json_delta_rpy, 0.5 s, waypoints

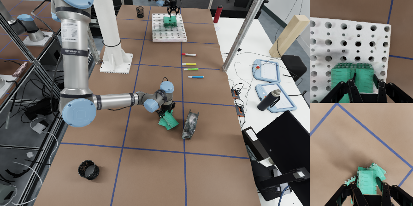R 467 -547 30, 4 2 -100, 78 62 5, 65. L 509 715 101, 8 -8 -99, 99 11 7, 60. Camera 419 -1140 1004, -3 57 -82, 100 7 1

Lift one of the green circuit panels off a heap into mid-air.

{"right": {"position": {"x": -0.7, "y": 2.0, "z": -4.4}, "rotation": {"roll": 0.1, "pitch": 0.0, "yaw": 0.2}}, "left": {"position": {"x": 0.1, "y": -1.1, "z": -4.4}, "grip": 0.30}}
